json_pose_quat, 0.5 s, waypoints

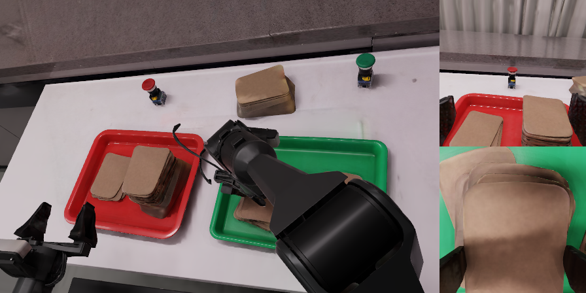R 274 -49 56, 7 -1 -100, -14 -99 0, 84. L 179 290 193, 100 1 -8, 2 -100 4, 100. Camera 10 -212 716, 46 34 -82, 14 -94 -31
{"right": {"position": [0.274, -0.049, 0.056], "rotation": [0.003, 0.997, -0.070, 0.038], "gripper": 0.084}, "left": {"position": [0.179, 0.290, 0.193], "rotation": [0.009, 0.734, 0.021, 0.679], "gripper": 0.100}}

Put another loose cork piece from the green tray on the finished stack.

{"right": {"position": [0.276, -0.050, 0.053], "rotation": [0.006, 0.996, -0.071, 0.045], "gripper": 0.100}}
